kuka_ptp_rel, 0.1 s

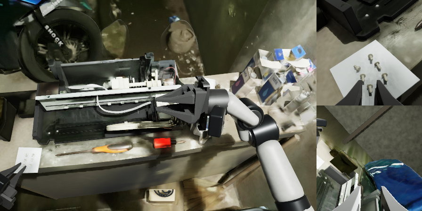R joints -4 28 -8 -109 13 -39 -72, 439 -18 280, 0 100 -1, 64 1 77, 18. L joints -14 75 -59 -81 35 -44 0, 386 364 16, 83 -40 -39, -53 -79 -31, 13. Camera 212 35 713, 46 -9 -88, -7 -100 7

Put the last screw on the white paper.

R: GRIP(22.6)
L: GRIP(18.9)
